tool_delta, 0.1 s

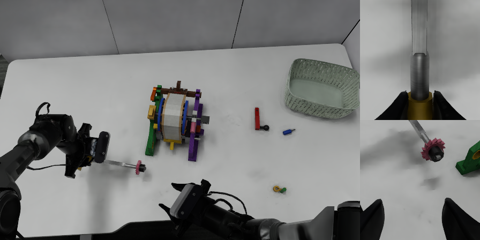R -38 762 151, -74 49 46, 52 0 85, 51. L -270 795 264, 3 100 1, -18 1 -98, 20. Camera 861, -2 90 43, 100 2 0

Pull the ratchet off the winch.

R500500500500500500499 L529489501498499539480
